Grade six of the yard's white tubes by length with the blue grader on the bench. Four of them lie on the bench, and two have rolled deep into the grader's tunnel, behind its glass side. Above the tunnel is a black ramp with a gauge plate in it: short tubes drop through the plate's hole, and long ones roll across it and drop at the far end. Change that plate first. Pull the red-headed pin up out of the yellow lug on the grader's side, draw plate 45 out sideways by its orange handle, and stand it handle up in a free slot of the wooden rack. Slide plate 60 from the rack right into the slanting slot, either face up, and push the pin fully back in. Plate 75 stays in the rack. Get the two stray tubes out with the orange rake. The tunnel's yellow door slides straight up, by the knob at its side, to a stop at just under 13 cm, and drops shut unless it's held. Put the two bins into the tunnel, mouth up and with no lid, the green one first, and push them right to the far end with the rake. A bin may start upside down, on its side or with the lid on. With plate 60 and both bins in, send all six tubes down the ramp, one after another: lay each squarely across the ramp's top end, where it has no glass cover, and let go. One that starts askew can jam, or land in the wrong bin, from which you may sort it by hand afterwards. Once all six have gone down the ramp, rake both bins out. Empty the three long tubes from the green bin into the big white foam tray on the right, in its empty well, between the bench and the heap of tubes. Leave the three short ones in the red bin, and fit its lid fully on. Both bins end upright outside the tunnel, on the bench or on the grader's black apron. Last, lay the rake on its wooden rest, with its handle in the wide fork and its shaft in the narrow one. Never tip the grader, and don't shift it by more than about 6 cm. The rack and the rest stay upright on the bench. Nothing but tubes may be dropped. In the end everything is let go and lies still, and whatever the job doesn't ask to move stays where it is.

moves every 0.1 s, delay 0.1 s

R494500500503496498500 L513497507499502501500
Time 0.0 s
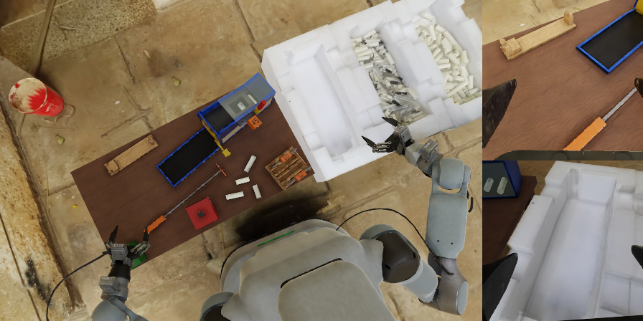C585 R622782310446558561575499567102e652742174 L410782224501558582600500499102e481746107

R488500500506492496500 L527494513499505501500
R484500499506490496500 L535492517499506501500
R489500499504494498500 L523496511499504501500
R490500500504494497500 L523496513499504501500
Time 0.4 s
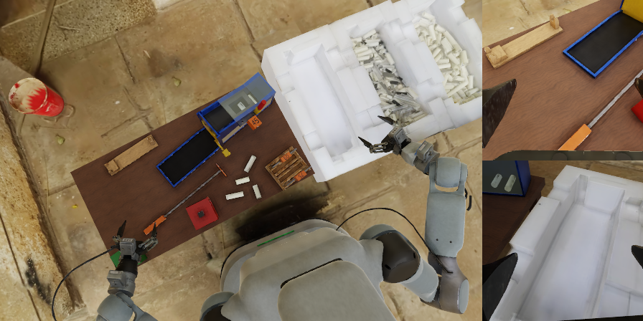C585 R618782310443556560568491573102e652741175 L419780228505559581600501494101e481745106

R487501500506492496500 L527496515499505501500e495492495
R483500500507490496500 L534493519499507502500e492490494
R488500499504493497500 L523496512498505502500
R489500500504493497500 L523496514499504501500
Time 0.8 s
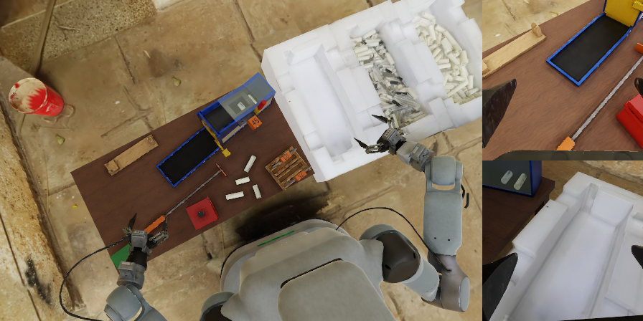C585 R613782310440555558559482579102e653741176 L429778234509560579599503487101e479743105

R487499500506491496500 L527497518498505501500
R485500500506490496500 L534495522498507502500e483494500
R490501500504494497500 L522495515499505502500e486492498
R490501500504494497500 L523497514499505501500
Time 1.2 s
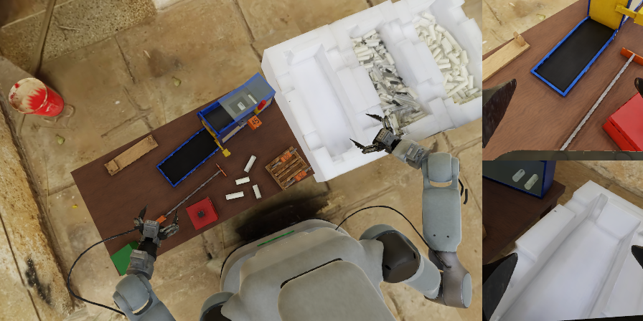C585 R609782310436554555549473583102e655741178 L438777241512562577598504481101e475742106

R487500500506492496500 L526498518498505501500
R484499500507490496500 L533495523498506502500
R489499500504494498500 L522495515499504501500e478492503
R489500500504494497500 L522496516499505501500e473490504
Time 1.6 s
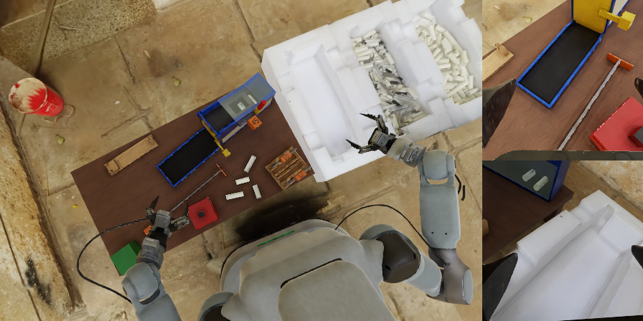C585 R604782310433553552538464585102e656741180 L448776247516565575597505475101e467742108

R487500500506492496500 L525500518498506502500
R484498500507490496500 L533496523498507501500
R489499500504493497500 L522496515499505500500e458473507
R489500501504494497500 L521501512498505501500
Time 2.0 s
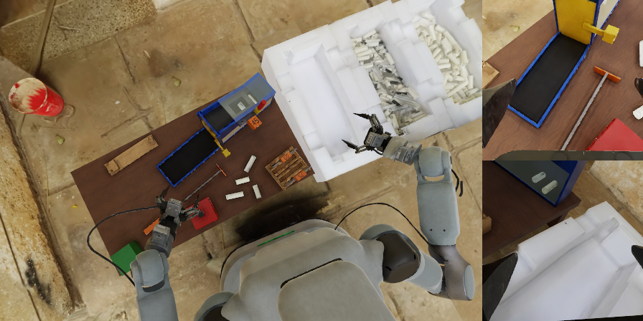C585 R599781310430553549527456586102e657741183 L458774255520566572595505468101e452735112

R487500500506492496500 L525501519497505501500
R484499500507490496500 L531498523497507502500e435458537
R489499500505493497500 L520500513498505502500
R490500501505494497500 L520500514499505501500
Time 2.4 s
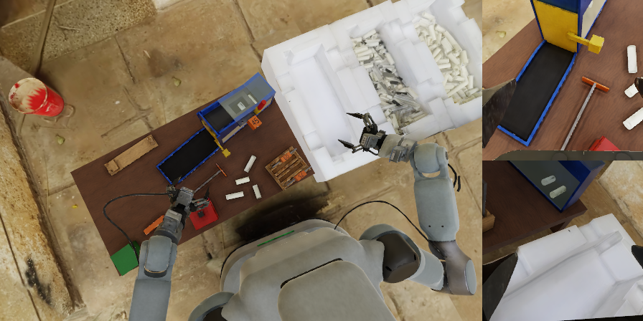C585 R594782309428553545515449585102e659741186 L467774262524569568592505462101e432722122

R487500500506492497500 L524498521498505501500e457467546
R483498500507490496500 L526498525498506502500e456469556
R490499501504494497500 L514500515498505502500
R489499501504494497500 L517499517498505501500
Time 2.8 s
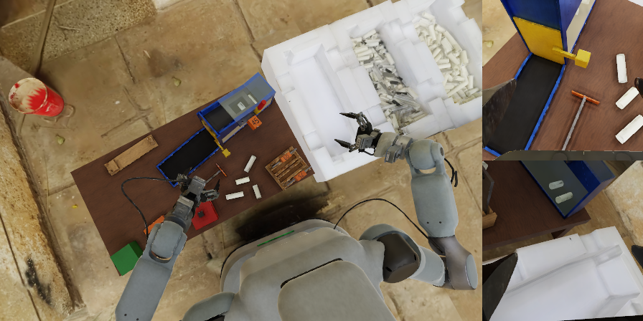C585 R590782309426553541503442581102e660741190 L476774269528571564589505456101e418714138

R486500500506492496500 L521498524499505501500e479492549
R483498500507490496500 L524498528498506502500e477485560
R489498500505493498500 L517498522499504502500e483485547
R490499501505493498500 L519498526499505502460e485484554
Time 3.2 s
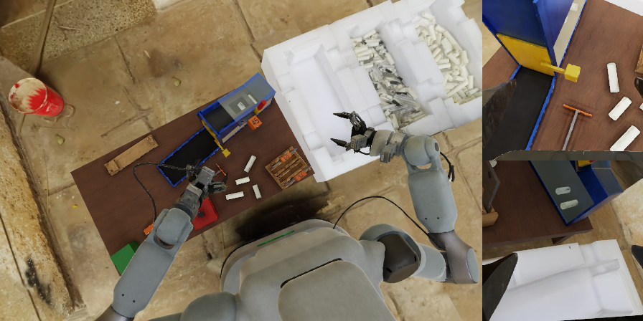C585 R585781309425554537492436576102e661741194 L484774276532572561587504451101e413713153

R488501500506492496500 L521498530498506502460
R485499500506491496500 L521497532498506502460
R488498500504494498500 L511497522500504502479
R489499501505493497500 L510499521500503502479
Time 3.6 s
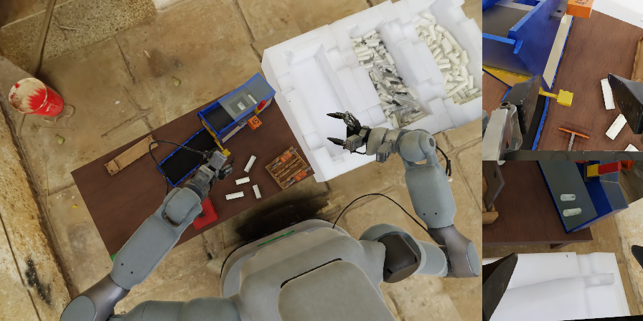C585 R580782309424555533481431570102e662741198 L493773286535574557583504444058e409708174

R486500500506491496500 L517500525498504501485e501487544
R484498500507490496500 L521498531498506501490e503484552
R489499500505494498500 L509499523500503502500
R489499500505494498500 L510500522499503501500
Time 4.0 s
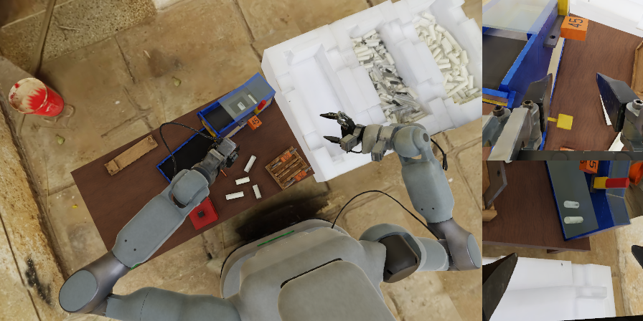C585 R576782309423557529470427562102e664741203 L500772295538576553579504439040e410703190

R487499499506491496500e506494515 L516501526498504501500e508489539
R484498500507490496500e508491520 L519499532499505501500e512486545
R489499500504494497500 L509500522499503501500
R489500499504494497500 L509502523499503501500
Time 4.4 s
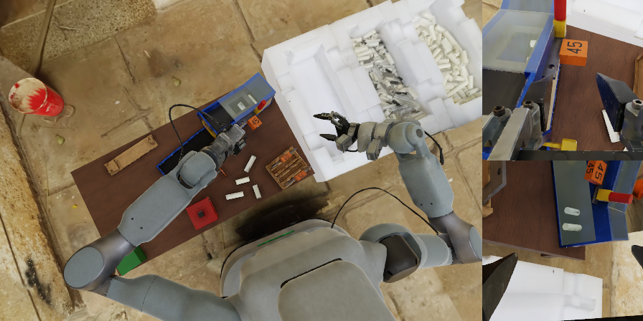C585 R571781310423558525460425552102e665739208 L507772305540577549575503434040e413700205

R487499499506491496500 L514503527498505501500e515485536
R484498499507490496500 L518503532498506501500e520480542
R489499500504494498500e507490515 L507502524499503502500
R488499499504493498500e508486517 L507504524498502502500
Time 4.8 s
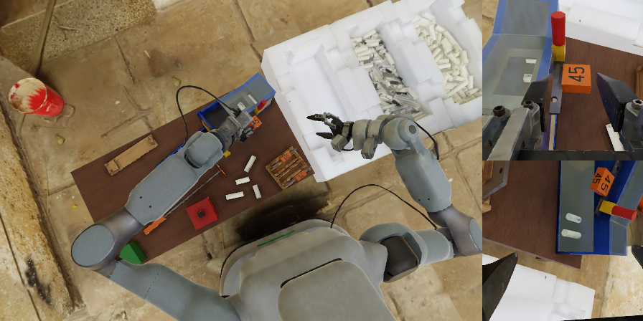C585 R566781310423561522451423542102e666738214 L514773314543579544570502428040e419695218

R488501499506491496500 L513506528497504501500e522484534
R485500499507490495500 L516506534497506501500e529479539
R489499500504494497500e506487517 L504504525499503502500
R485498499506491497473e507482523 L497502513
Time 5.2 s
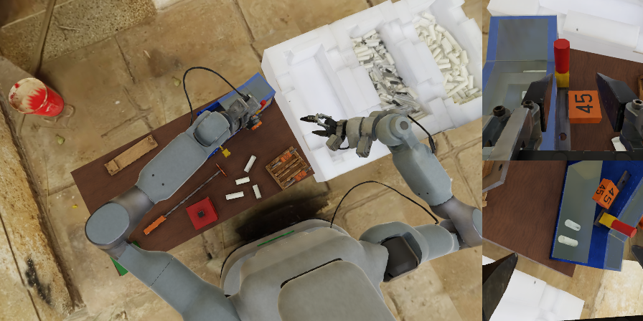C585 R562781309424563518443423530102e668735221 L520775324545581538565499424040e427689230

R481501499509487494473 L497501503e505482504
R476499498510485493468 Le507477505
R475497499510485493482e499483538 L497500502
R475498499510484494490e498481538 L498500501
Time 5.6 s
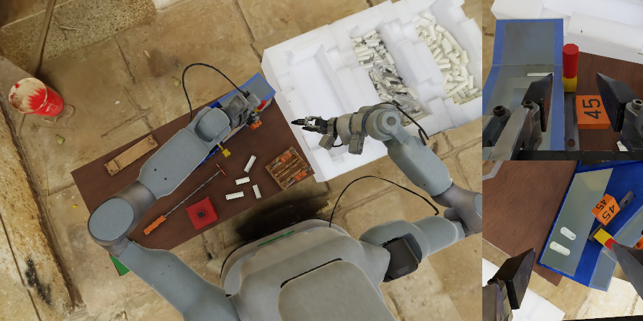C585 R554781309427567513433426510069e669730232 L520776325545581538565500424040e430684232

R477499499510484493500 Le507482504
R477500499510485493500 Le508478505
R475498500511485494500e485506529 L497500501
R475498499511485494500e486498532 L498501501
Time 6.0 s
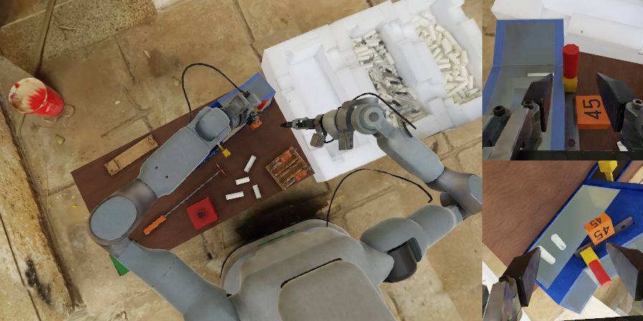C585 R545781309432573508427434484063e665728246 L519776326545581538565500424040e431678233

R476499499510484493500 Le507486504
R485499499506490496500 Le508483504
R488499501505492497500 L497500501
R488502500506491496500e494481523 L498500501
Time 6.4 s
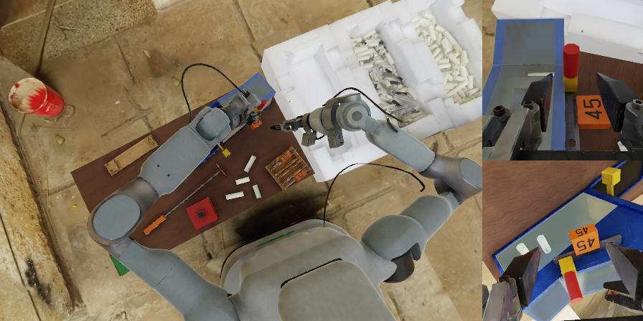C585 R537781309437577505427442464063e661726257 L519776326545581538565500424040e433675234

R487500500507491496500
R493501500504495497500 Le507488503
R492500499503495498500e495490513 Le508485503
R492501499503495498500e494488514 L498499501
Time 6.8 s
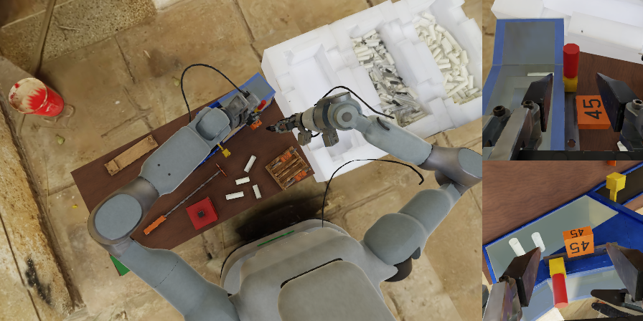C585 R533781309440580505428449452063e658721263 L520776326545581538565500424040e434673235

R494500501503496498500
R495501501503496498500
R494501500503496498500
R494500499502496498500 Le506491502
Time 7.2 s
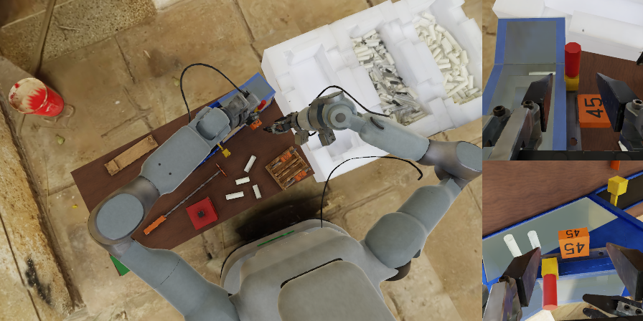C585 R531782310442581505430453446063e656718268 L519776326544581538565500424040e435670235

R494500499502496498500e494489511 Le507490503
R496500500502497499500
R498500501
R499501500
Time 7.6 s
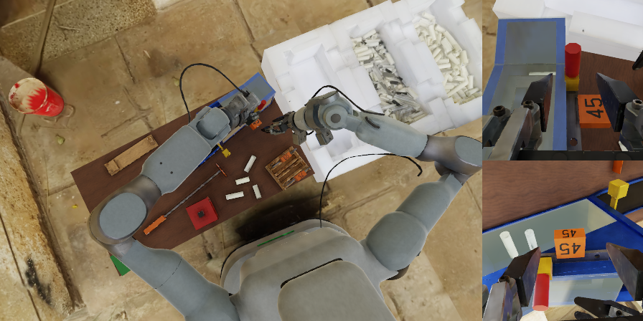C585 R529782309443582505432456442063e655715271 L519776326544581538565500424040e437668236

hold
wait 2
L504508503
L509515507
L510520508
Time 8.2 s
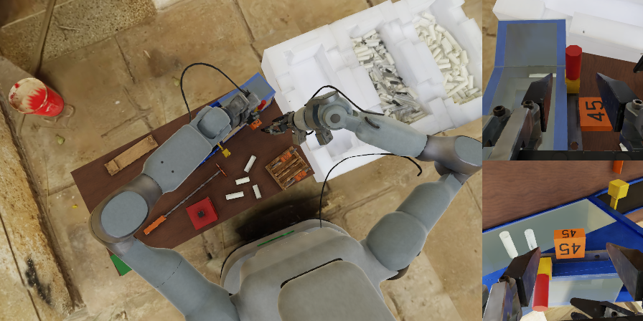C585 R529782309443582505432456442063e655715271 L520777327545581538565500424040e438669237

Re500488504 L509520509
Re500485505 L509520509
R502499502 L510520509
L505512506499500500460e502516506
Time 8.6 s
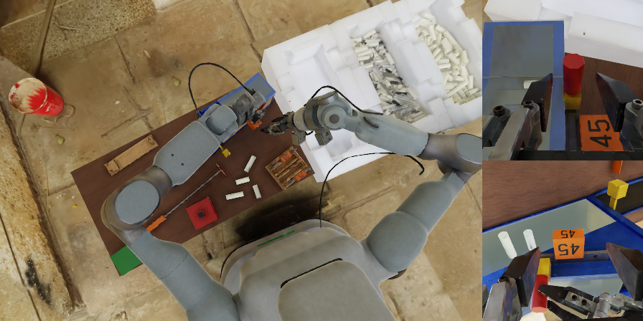C585 R529782309443582505432456441063e655712272 L525785330545581538565500424040e442674242

L500505502500499500460e497511501
L499499502500499499472
L500500500500500500483
L500500501500500500483
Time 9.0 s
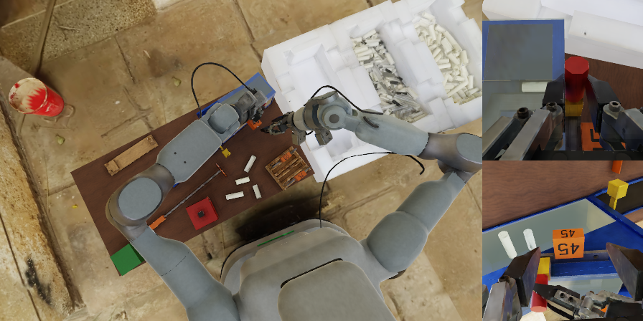C585 R529782309443582505432456441063e655711272 L526787331545581538565500424018e442677243

L500500500500500500483
L503491503
L507482506
R494509502e494496508 L510474509
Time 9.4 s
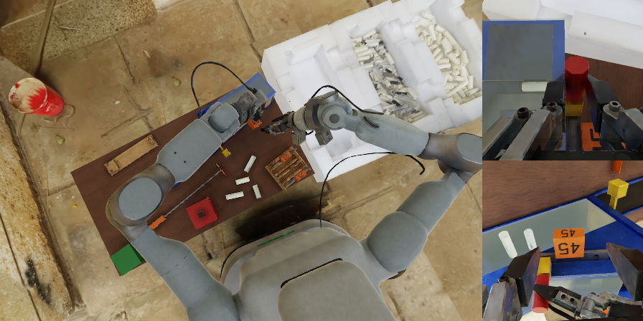C585 R529782309443582505432456442063e654711273 L526785331545581537565499424018e443677243

R487517504e487500513 L510474509
R483521504 L499475511
R482521504 L490475514
R484519504 L477479517
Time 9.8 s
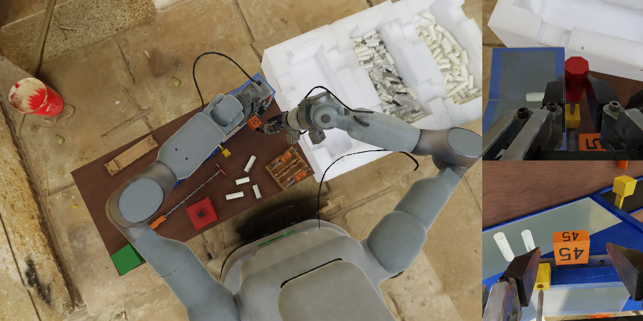C585 R524788311443582505432456442063e650712276 L528776335545581537564499423018e444672243

R487516503 L471482517
R489513503e488497511 L469487515
R493509501e492491510 L479492510
R497503501500500499460 L484494507
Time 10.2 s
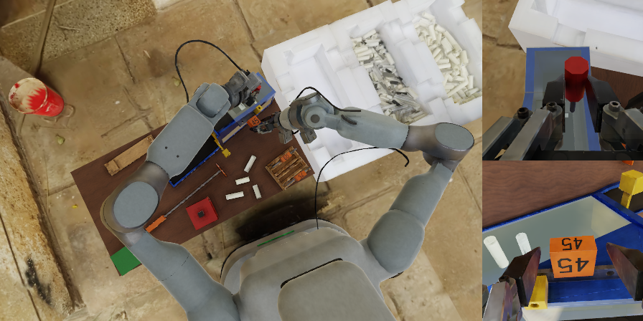C585 R519794313443582505432456442063e646714280 L519769340545581537564499424018e443669241

R499500500499500500460 L485494506
R498499499500499500460 L483493508
R499500499500500500461 L486494507
R499500499500500500461e498489504 L489495505
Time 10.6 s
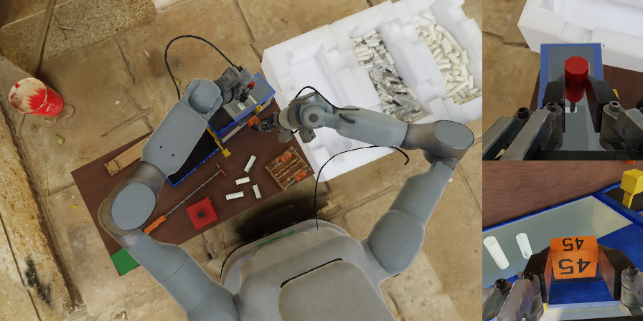C585 R519794313443582505431456442040e645712281 L514767342545581537564499424018e442668240

R499500499500500500461e498487505 L491496504
L492497504
L493498503
L493498503
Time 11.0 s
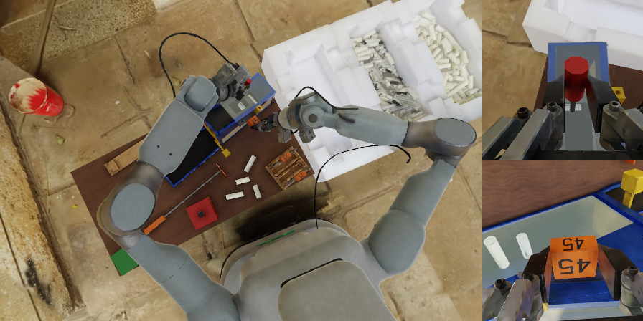C585 R519794313444582505431456442040e644709282 L511766344545581537565499424018e442668240

L493497503
Re498490504 L493497503e502494499
Re498490504 L495498502e502494500
L497500501
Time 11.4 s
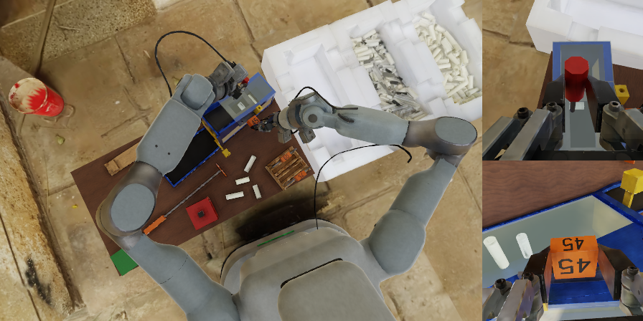C585 R519794313443582505431456442040e644708283 L509765345545581538565499424018e442667240

hold
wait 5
R509500488
R519500477
R516501481
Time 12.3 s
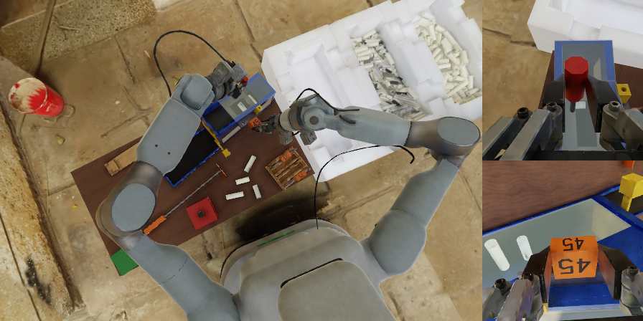C585 R521794310443582505431456442040e646706281 L509765345545581538565500424018e443666240

R515500481
R520500477
R515500482
R515500482
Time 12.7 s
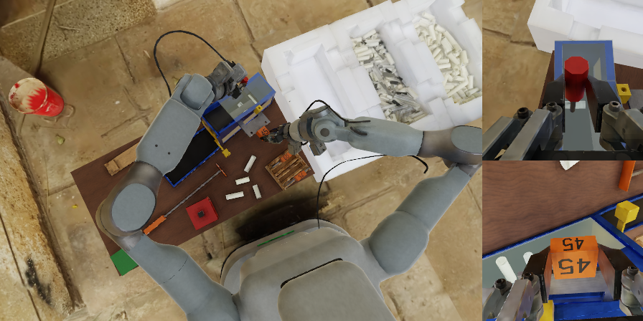C585 R528794302444582505431456442040e653704275 L509765345545581538565500424018e443666240

R520499477
R516500482
R515494483499501502490
R520489480498503503490
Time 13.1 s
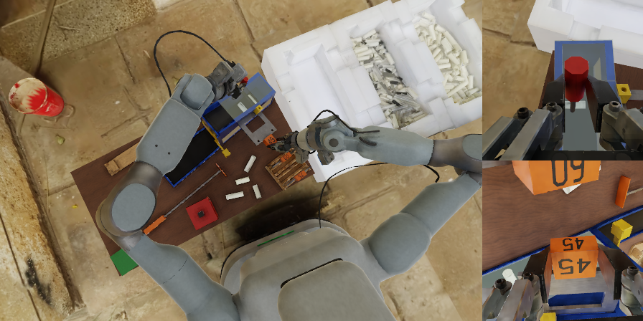C585 R534794294443582504431455443040e659702269 L509765345545581538565500424018e443666240

R515493485498503502490
R510482490495506505490
R513471490491511508490
R516468494491514509490
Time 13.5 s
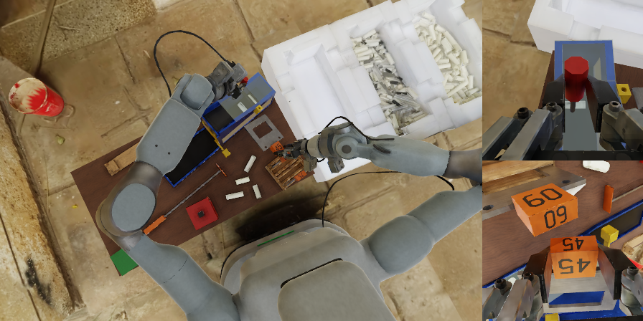C585 R540788287439579502430447452040e667697259 L509765345545581538565500424018e443666240

R513471494491514509490
R513477495491513509490
R512481496491513509490
R512486497490514508490
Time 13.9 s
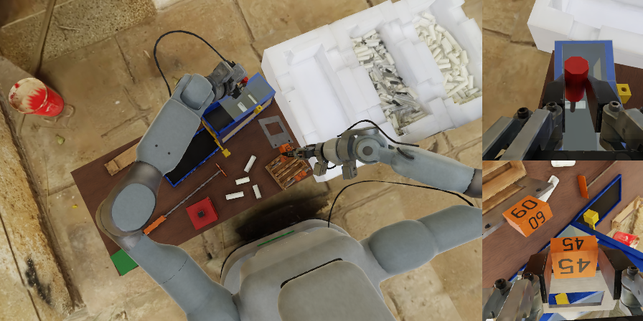C585 R546778284429571504431433474040e674690245 L509765345545581538565500424018e443666240

R511488497489514507490
R509491498489514507490
R509492499490514508490
R509495498490514508490
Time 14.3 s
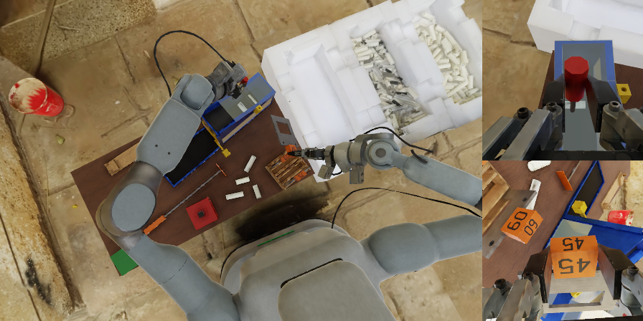C585 R549773283423563509437423499040e677685235 L509765345545581538565500424018e443666240

R508496498489514507490
R507497497489514507490
R507497497490514508490e500485490
R506499497490514508490e499485493
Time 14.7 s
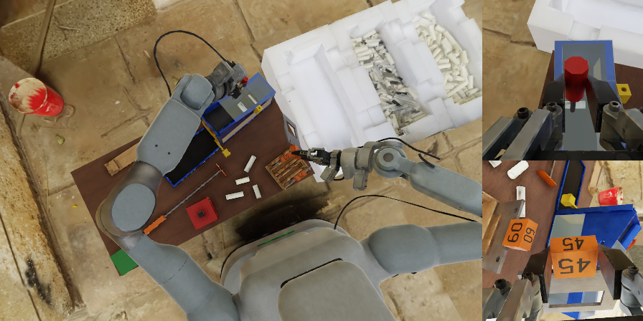C585 R552771282418556515448418524040e678681228 L509765345545581538565500424018e443666240

R506500497490513507490
R505500497489513507490
R505500497489514507490
R505500497490514508490
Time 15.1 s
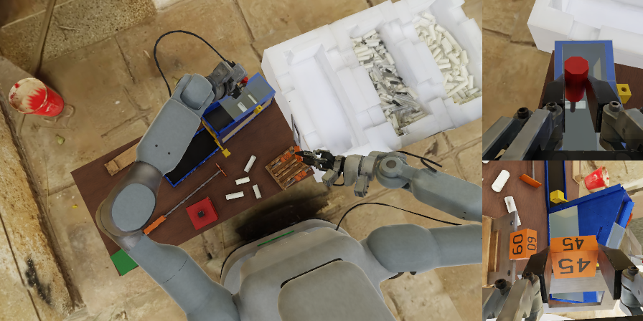C585 R554770281416549524464418545040e677677226 L509765345545581538565500424018e443666240

R504501496489514508490
R504502497489513507490
R503501497489513508490
R503501498489513508490
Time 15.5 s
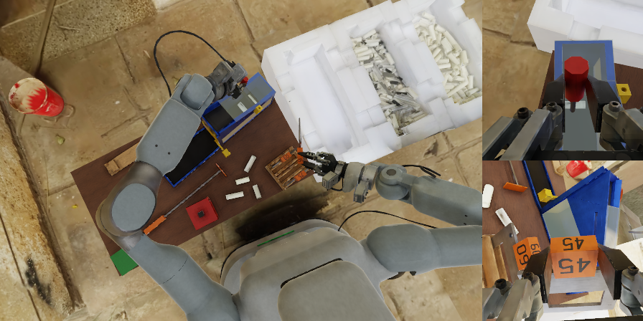C585 R555770280416544533485424563040e677675225 L509765345545581538565500424018e443666240

R502502497489513508490
R501501497490513508490
R501501496489513508490
R500501497489513509490e498502514
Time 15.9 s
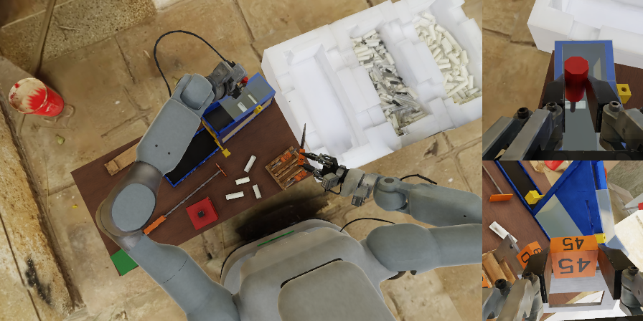C585 R556771279419540543507434575040e677676227 L509765345545581538565500424018e443666240

R499501497490513509490e498504517
R499503496489512508490
R499503496489512508490
R498502496490513509490
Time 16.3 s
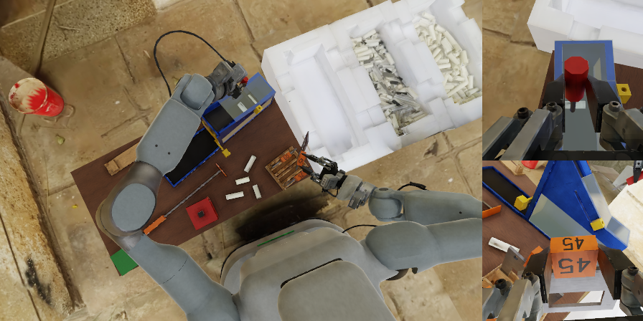C585 R556772279424538552530449581040e676678233 L509765345545581538565500424018e443666240

R497503496489513510490
R496504495489512509490
R496504496490512509490
R495505495489513509490
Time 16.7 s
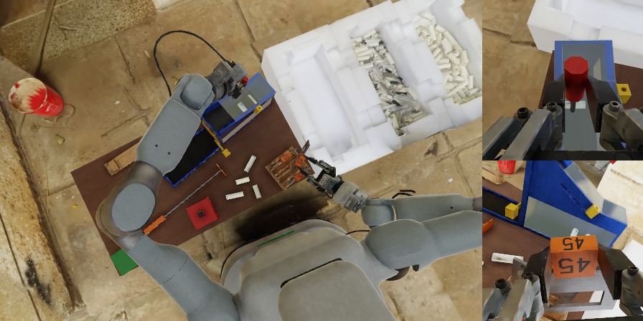C585 R556774278430537561551466579040e675685241 L509765345545581538565500424018e443666240

R495507495489513509490
R493506495491512509490
R494506496492510507490
R495505496493507506490
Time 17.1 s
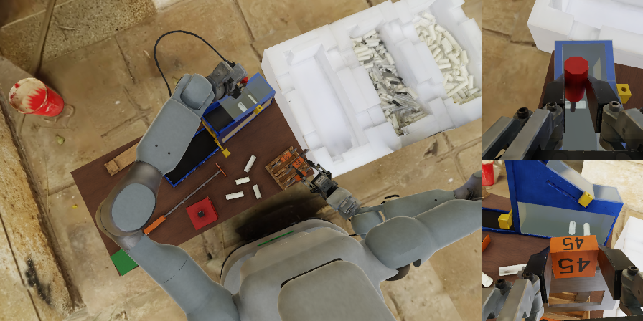C585 R554776277438538568568484571040e671696251 L509765345545581538565500424018e443666240

R496503497495507505490
R497504498495507505490
R496504497494506505490e493519507
R496503498495506505490
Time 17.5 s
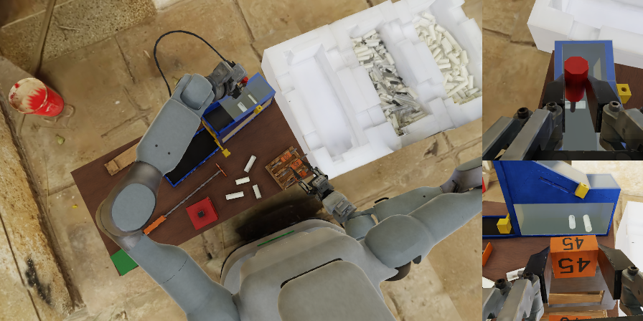C585 R553779276442540571576495565040e667704257 L509765345545581538565500424018e443666240

R497500500498504503490
R498499500
hold
R499499501
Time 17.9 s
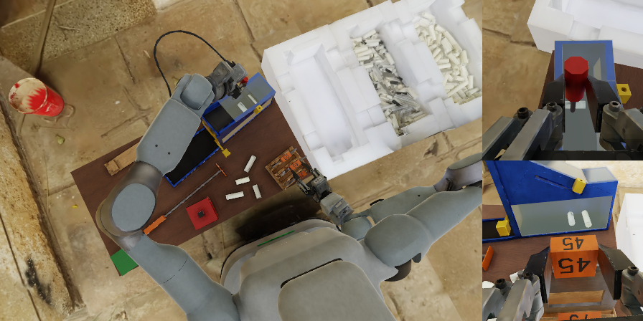C585 R553780275444541572579500561040e666708259 L509765345545581538565500424018e443666240

R499498501
R499498501
R499499502
R499499502
R499498501
R499498501
R499498501
R499498501
R499498501
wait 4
R500504501
R501509501
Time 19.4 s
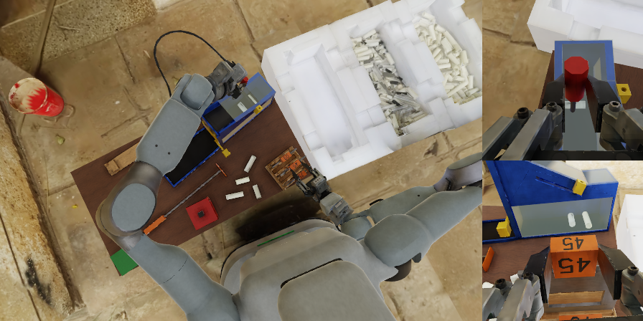C585 R552779275444541572579500561040e666708259 L509765345545581538565500424018e443666240

R502511501
R502510500
R501508500
R500505500
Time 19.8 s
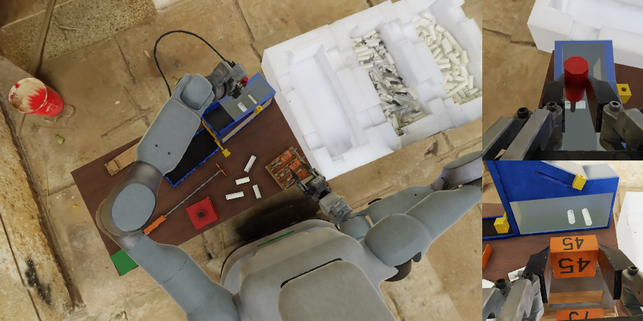C585 R552783275444541572579500561040e665710260 L509765345545581538565500424018e443666240

R501505501
R501506501e502502496
R501507500e502503495
R501506500
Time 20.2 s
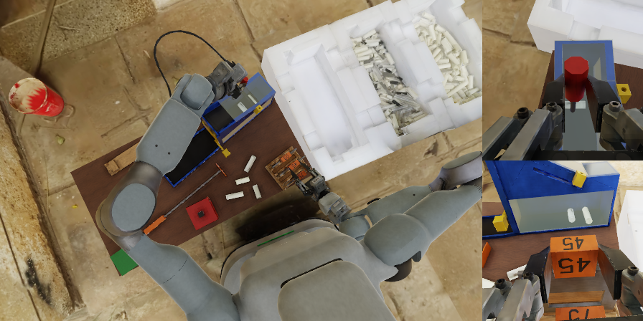C585 R552785275444540572579500561040e664711259 L509765345545581538565500424018e443666240

R500504500
hold
hold
hold
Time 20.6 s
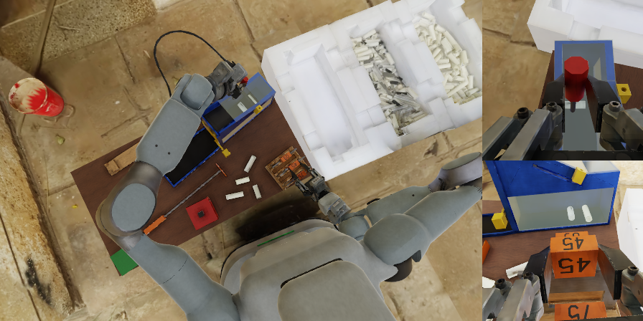C585 R552786275444541572579500561040e664713259 L509765345545581538565500424018e443666240

hold
R500506501
R500512500
R501516500
R501516500
R501510501
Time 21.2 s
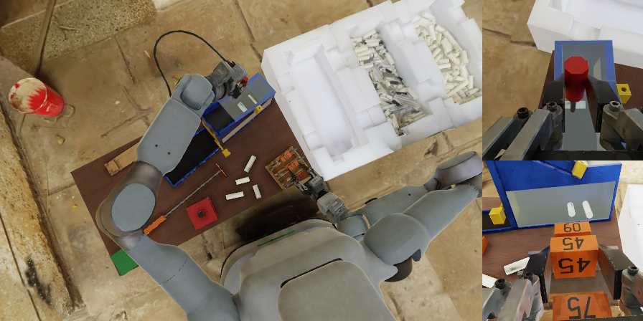C585 R552790275444541572579500561040e663715260 L509765345545581538565500424018e443666240

R501503501500500500523e503501496
R501500500500500500523e503499495
R501500500500500500520
R501501499500500500507
